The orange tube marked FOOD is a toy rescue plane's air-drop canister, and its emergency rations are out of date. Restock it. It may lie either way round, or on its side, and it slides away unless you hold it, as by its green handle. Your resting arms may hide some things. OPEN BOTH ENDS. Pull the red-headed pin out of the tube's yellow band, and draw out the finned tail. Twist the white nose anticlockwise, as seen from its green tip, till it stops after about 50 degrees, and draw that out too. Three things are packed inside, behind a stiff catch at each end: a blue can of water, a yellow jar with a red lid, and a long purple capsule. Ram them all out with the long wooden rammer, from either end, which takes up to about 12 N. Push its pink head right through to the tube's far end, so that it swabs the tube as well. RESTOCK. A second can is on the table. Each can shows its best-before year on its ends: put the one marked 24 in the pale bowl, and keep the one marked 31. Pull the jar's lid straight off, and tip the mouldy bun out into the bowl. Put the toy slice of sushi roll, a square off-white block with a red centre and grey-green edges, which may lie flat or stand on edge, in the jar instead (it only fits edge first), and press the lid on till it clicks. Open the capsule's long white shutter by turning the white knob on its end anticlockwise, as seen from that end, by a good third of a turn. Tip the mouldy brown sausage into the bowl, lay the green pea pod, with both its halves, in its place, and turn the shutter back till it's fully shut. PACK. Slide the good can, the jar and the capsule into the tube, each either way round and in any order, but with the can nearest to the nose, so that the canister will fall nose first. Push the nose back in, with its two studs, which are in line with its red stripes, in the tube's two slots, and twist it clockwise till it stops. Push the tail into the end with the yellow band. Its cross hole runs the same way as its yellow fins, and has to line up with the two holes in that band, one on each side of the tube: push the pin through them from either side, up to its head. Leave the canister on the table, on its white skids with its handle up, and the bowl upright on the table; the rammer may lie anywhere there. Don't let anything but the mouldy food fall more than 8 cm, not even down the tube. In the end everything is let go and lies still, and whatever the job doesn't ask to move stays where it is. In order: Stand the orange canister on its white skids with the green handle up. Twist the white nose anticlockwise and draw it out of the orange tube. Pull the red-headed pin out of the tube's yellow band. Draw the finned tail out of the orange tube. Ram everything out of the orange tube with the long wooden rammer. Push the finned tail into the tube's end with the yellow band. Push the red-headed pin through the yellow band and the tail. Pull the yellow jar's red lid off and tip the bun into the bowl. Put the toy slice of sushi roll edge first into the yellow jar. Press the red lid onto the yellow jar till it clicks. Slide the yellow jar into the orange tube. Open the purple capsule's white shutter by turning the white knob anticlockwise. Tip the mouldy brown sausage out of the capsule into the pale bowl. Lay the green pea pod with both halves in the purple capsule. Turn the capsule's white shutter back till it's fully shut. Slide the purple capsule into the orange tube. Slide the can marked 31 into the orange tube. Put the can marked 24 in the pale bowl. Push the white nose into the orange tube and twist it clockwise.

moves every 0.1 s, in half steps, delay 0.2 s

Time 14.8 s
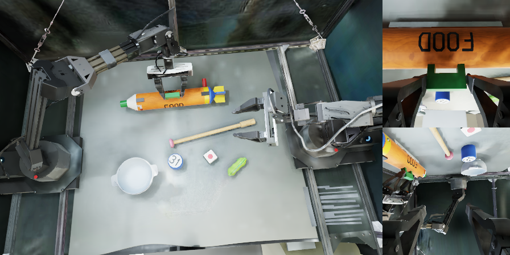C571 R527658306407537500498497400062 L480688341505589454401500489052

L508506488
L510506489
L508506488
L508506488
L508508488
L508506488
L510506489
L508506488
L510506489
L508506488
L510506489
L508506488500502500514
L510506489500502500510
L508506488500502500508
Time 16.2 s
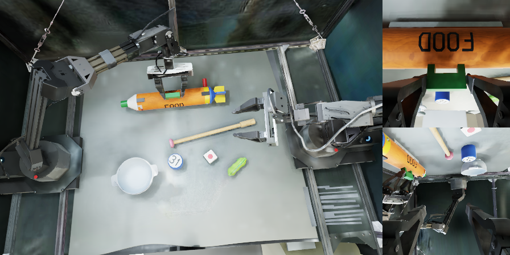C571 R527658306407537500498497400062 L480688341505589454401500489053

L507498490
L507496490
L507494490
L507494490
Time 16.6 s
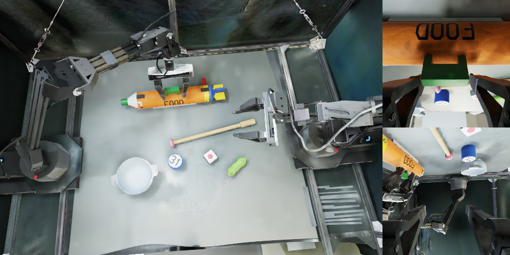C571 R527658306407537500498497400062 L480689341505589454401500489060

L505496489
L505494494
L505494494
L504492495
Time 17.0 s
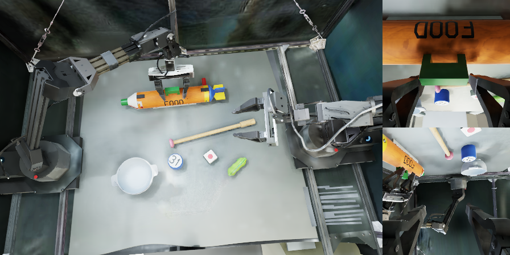C571 R527658306407537500498497400062 L480689340505589454401500489060

L504480502
L504466506
L503442517
L504428524
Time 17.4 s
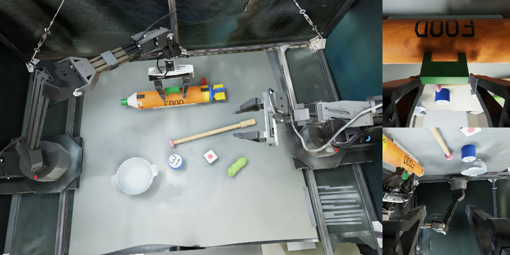C571 R527658306407537500498497400062 L480688340504588453401499490060

L502434525
L501444522
L500464515
L501478507
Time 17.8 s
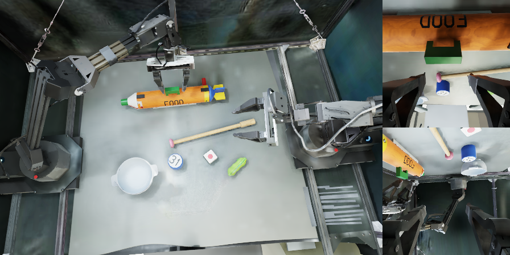C571 R527658306407537500498497400062 L480677343504588453400499491060

L503488503
L503490503
L503490503
L503492503
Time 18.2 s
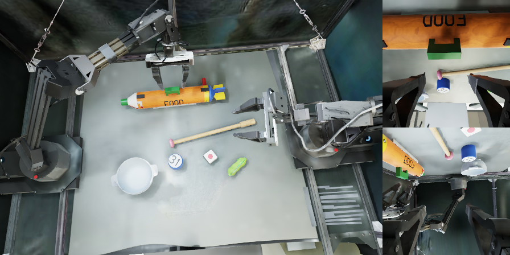C571 R527658306407537500498497400062 L480676344504588454400499490060

L503492503
L503492503
L501494503
L501494503
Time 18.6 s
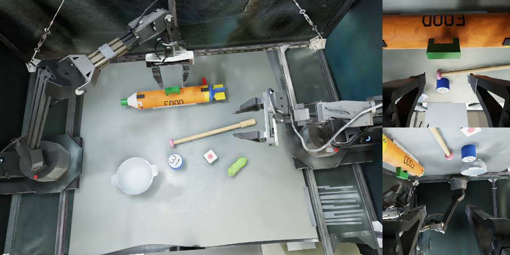C571 R527658306407537500498497400062 L480676344504589454400500490060

L501494503
L501496503
L501494503
L501494503
L501494503
L501494503
L501494503
R495502506502502496482 L497496503503502497500
R490504513503504493482 L492496503506504496500
R474506532509508486490 L482498501510510492500
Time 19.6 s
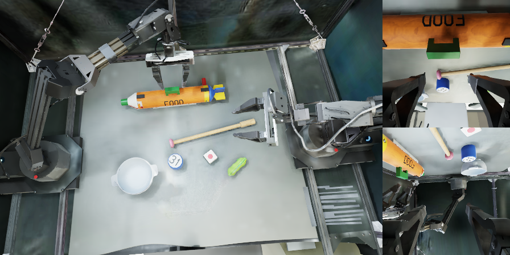C571 R527658306407538501498497400055 L480676344504589454400500491060

R458502547512510484500 L473490501516516485500
R450504561513512477500 L467488500518520484500
R446504565511512476500 L463490503521522483500
R446504563509510476500 L462494502520520485500
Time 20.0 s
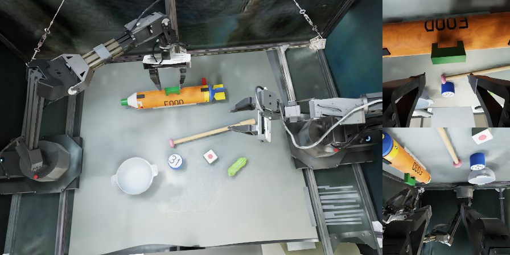C571 R523662313413549508492503400045 L477678344505591459400506500060

R449504562506508478500 L464494501517520486500
R463496542499504488500 L475492502511512490500
R461496546495504491500 L473492501511512490500
R453498553495504487500 L469494501514516489500
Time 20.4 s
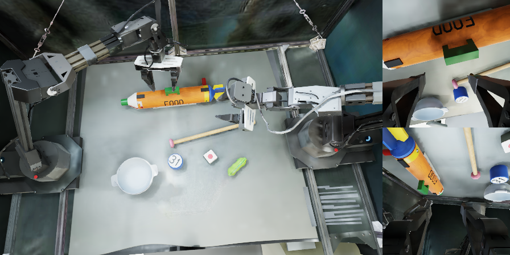C571 R515666323423562514491512401045 L471679344508594467402513513060

R458496547494506489500 L472492503513514491500
R454498547495500491500 L471494502514514489500
R448502551495494491500 L467496500517516488500
R442504559493494490500 L462496500517518486500
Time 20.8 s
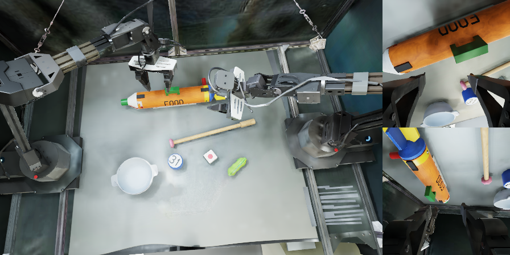C571 R509668330429569513492511401045 L466680343510595471404517522060

R455498550494498495500 L469496501514514489500
R450500541492492498500 L468496503514516489500
R440504543491488500500 L462500500517518488500
R435510549490486502500 L458500500517520486500
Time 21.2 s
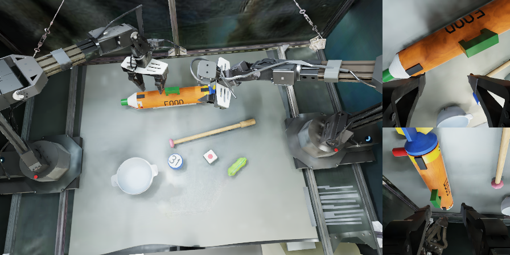C571 R500673339434575506499507400045 L460680343515597479409521535060

R455498536492492503500 L471500500513514491500
R452500528492490507500 L466500502514516489500
R440508525493486510500 L457504498517524486500
R448506522494490508500 L462502500517518488500
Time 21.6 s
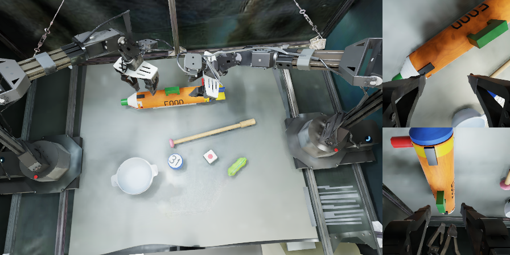C571 R493678345435576498506502400045 L455681343518597484414524545060

R450508517496496509500 L457504502518520484500
R447510509498496508500 L450508499522526481500
R450510503501498507500 L444510498524530481500
R455504497501498507500 L444512498524530481500
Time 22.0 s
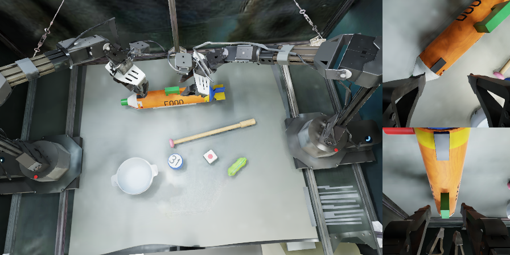C571 R485685348434575492511498401045 L447682343526596492425525561060

R466492493501498507500 L446514497524530481500
R472484494501498507500 L449516496524530481500
R480476495503498508500 L453518496523530480500
R484472497503498508500 L456518495523530480500
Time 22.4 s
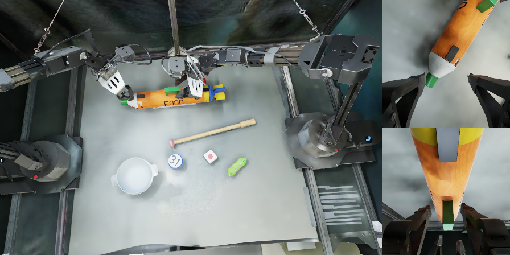C571 R481690348434575491511498401045 L437684343538592502445521581060

R486468498503500508500 L460520497523528480500
R488470497502498505500 L464522497523526480500
R486468496501498507500 L470524497520526481500
R486468496501498507500 L473526496519524482500
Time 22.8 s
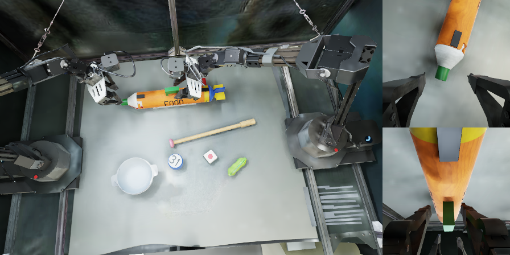C571 R481690348434574491511498401045 L430686343550586507466513593060

R488470497501500507500 L482530496517522482500
R488470497502500505500 L488532497517522483500
R488470497502498505500 L501538498511516485500
R488470497504498506500 L512546499505510489500
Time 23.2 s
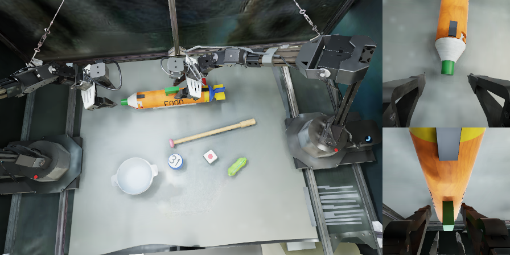C571 R481690348434574491511498401045 L427690343560579509484501599060

R486470496503498508500 L511534496501504494500
R486470496501498507500 L511532494
R489470495501498507500 L512532492
R489470495501498507500 L515532492
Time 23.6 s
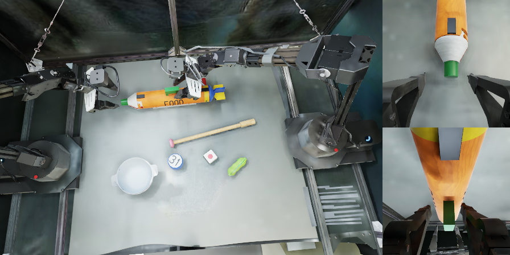C571 R480690348433574492511498401045 L429694345564576510487498599060

R488470497502500505500 L515530487
R488470497502500505500 L510524489
R489470495504498506500 L507522490
R488468497503498508500 L509522491
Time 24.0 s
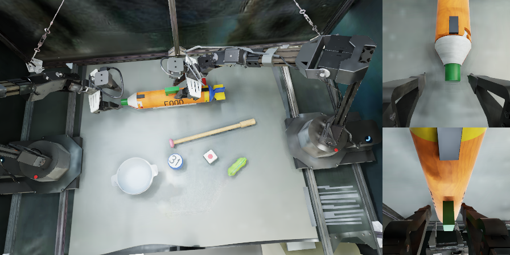C571 R481690348434574491511498401045 L431697345564576510486498599060

R488468497501498507500 L510524489
R489470495501498507500 L508522488
R488470497502498505500 L505518489
R490470498502500505500 L504516491
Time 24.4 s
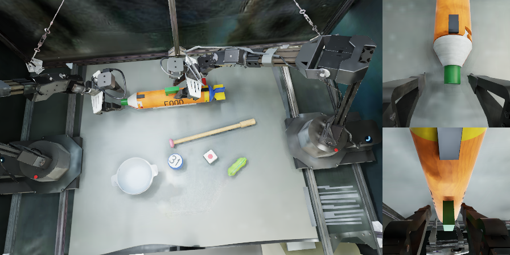C571 R480690348433574491511498401045 L433699345564576510486498599060

R490470498502498505500 L502514490
R488470497501498507500 L502512490
R488470497501498507500 L502510490
R488470497501500507500 L501510489
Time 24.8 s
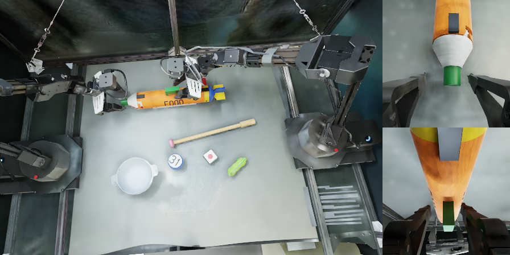C571 R480690348434574491511498401045 L433700345564576510486499599060

R490470498501500507500 L500508491
R490470498504500506500 L500508491
R490470498504498506500 L501510489
R491470496502498505500 L501510489
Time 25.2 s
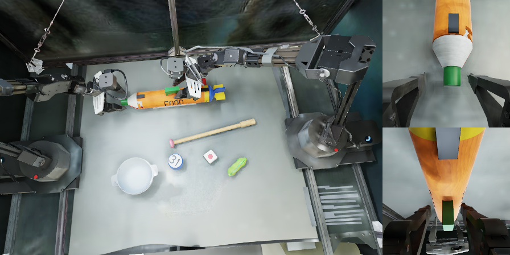C571 R480690348434574492511498401045 L433700345564576510486499599060

R489470495502498505500 L500510491
R489470495501498507500 L500510491
R489470495501498507500 L501508489
R489470495501498507500 L500508491
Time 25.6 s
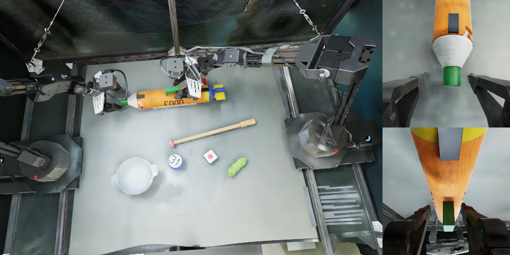C571 R480690348434574491511498401045 L433700345564576510486499599060

R490470498502500505500 L501510489
R490472498502500505500 L500510491
R489468495502498505500 L501510489
R487464494501498507500 L501512487
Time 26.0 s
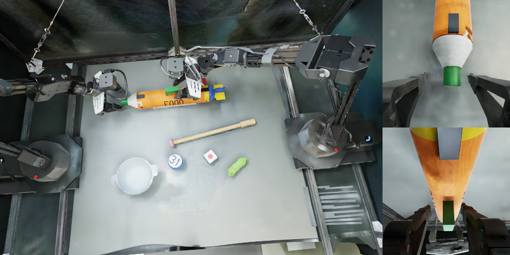C571 R480690348434574491511498401045 L433700345564576510486499599060

R485460495501498507500 L501510489
R485456495501498507500 L499512488
R485456495503498508500 L501510489
R485454495503500508500 L501510489
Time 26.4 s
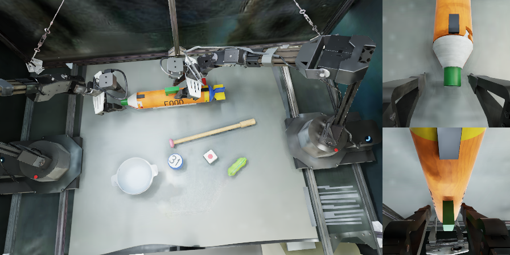C571 R480690348434575491511498401045 L433700345564576510486498599060

R483452494503500508500 L501510489
R481448493503498508500 L500512487
R482446496505498509500 L500512487
R484448497504498511500 L501508489
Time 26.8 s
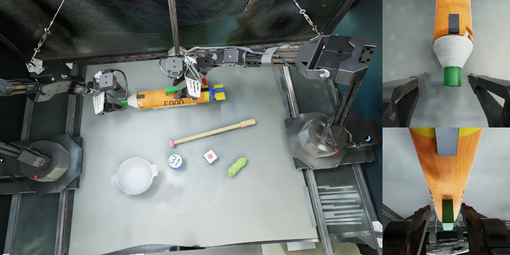C571 R480689348435575491511497401045 L433700345564576510486499599060

R485452495502498510500 L500508491
R486452496502498510500 L500508491
R486450498504500511500 L498508490
R486452498505500509500 L498508490
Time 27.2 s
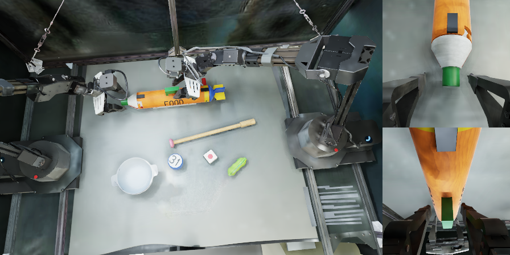C571 R480689348435575491511497401045 L433700345564576510486499599060

R486452498505498509500 L499508493
R486452498504498511500 L499508493
R486450498504498511500 L499508493
R486452498502498510500 L499506493
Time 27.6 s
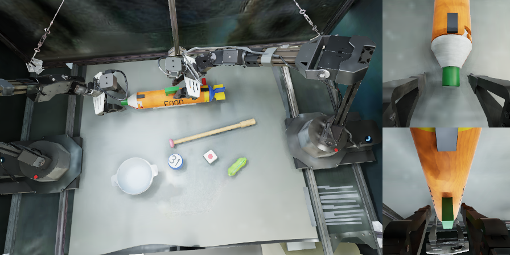C571 R480689348435575491511497401045 L433700345564576510486499599060

R486454498502498510500 L499506493
R487452499504498511500 L499506493
R487456499505500509500 L499506493
R489456499505500509500 L499506493
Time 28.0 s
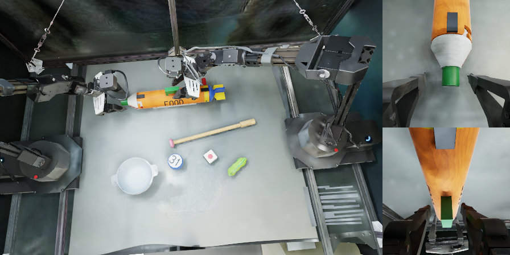C571 R479688347435575490511497401045 L433701344564577510486499599060

R487454499505500509500 L500504496
R490456498503500508500 L500504496
R488456497502498510500 L500504496
R488454497502498510500 L500504496
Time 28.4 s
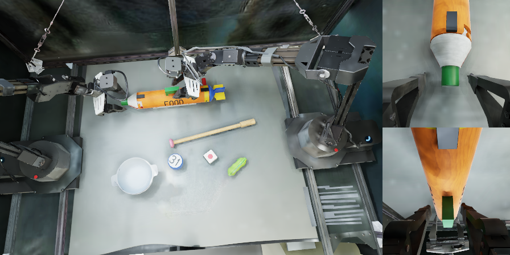C571 R479689348435575491511498401045 L433701344564577509486499599060

R488454497502498510500 L500502496
R488454497503500508500 L500502496
R487454499505500509500 L500502496
R489454499505498509500 L500502496
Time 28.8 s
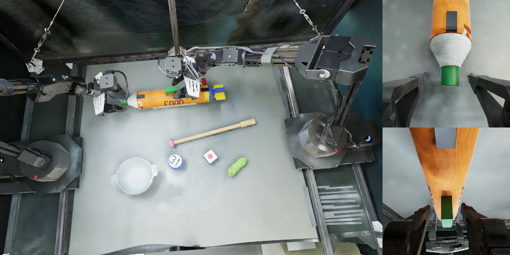C571 R479689347435575491511497401045 L433701344564577509486499599060

R487454499504498511500 L500502496
R488454497502498510500 L500502496
R487454499502500510500
R489456499503500508500
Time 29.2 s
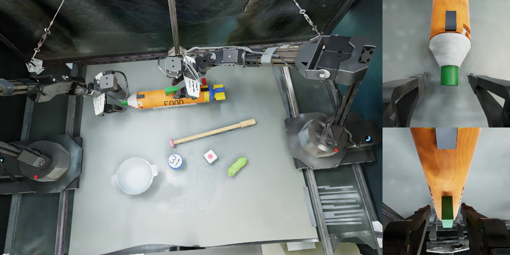C571 R479688348435575491511497401045 L433701344563577509486500599060

R500500500500500500500 L500500500
hold
R498494499
R496480500
